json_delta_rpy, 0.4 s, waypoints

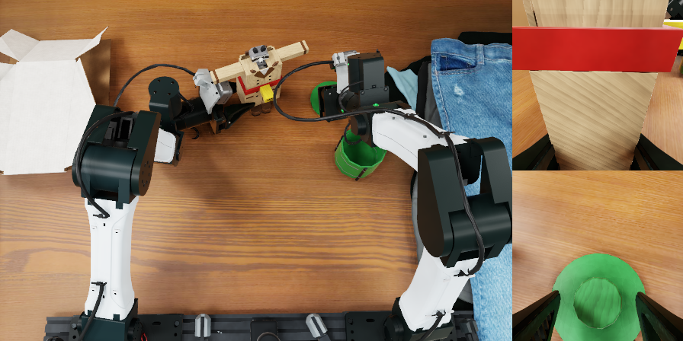R 485 -162 41, 63 14 -76, 20 -98 -1, 61. L 479 32 37, 38 -92 -10, -93 -38 0, 46. Camera 29 35 866, 32 -3 -95, -1 -100 2

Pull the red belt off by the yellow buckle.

{"right": {"position": {"x": -14.9, "y": 16.2, "z": 100.0}, "rotation": {"roll": 0.1, "pitch": -7.4, "yaw": 0.9}, "grip": 0.56}, "left": {"rotation": {"roll": 0.0, "pitch": 0.0, "yaw": -0.1}, "grip": 0.39}}
